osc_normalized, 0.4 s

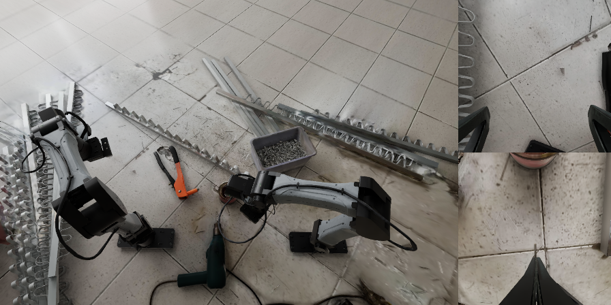R 84 -79 93, 3 1 -100, 75 -66 2, 1. L 225 480 193, 21 10 -97, 43 -90 0, 98. Camera -154 0 911, 50 2 -87, 3 -100 0

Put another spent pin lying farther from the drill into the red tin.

[0.184, 0.198, -0.010, -0.006, 0.011, 0.105, 1.00, 0.000, 0.000, 0.000, 0.000, 0.000, 0.000, -1.00]
